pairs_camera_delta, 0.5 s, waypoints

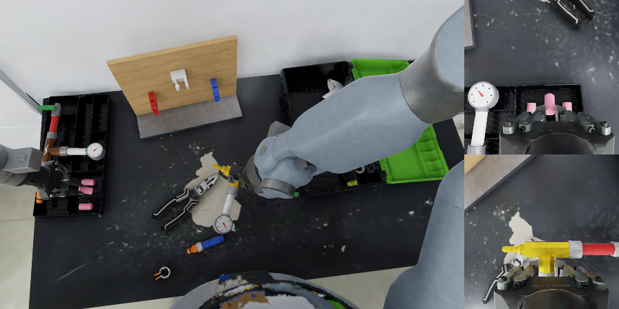R 9 70 876, -28 20 94, 91 37 20, 24. L -389 92 908, 34 32 89, 2 94 -34, 16. Camera 940, 0 -34 -94

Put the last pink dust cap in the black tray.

R: position x=+0 y=+0 z=+0 rotation rx=+0.0 ry=+0.1 rz=+0.0 grip=-24 | L: position x=-4 y=+8 z=+16 rotation rx=+0.1 ry=+0.1 rz=-0.2 grip=-16
